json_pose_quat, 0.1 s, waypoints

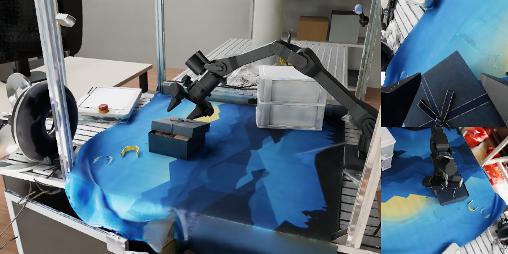R 629 -2 88, 64 18 -75, -51 -64 -58, 86. Camera 148 1174 600, 32 -86 -40, -94 -35 0
{"arm": {"position": [0.629, -0.002, 0.088], "rotation": [0.220, -0.862, 0.365, -0.277], "gripper": 0.086}}

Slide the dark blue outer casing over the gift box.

{"arm": {"position": [0.629, 0.022, 0.094], "rotation": [0.222, -0.862, 0.362, -0.277]}}
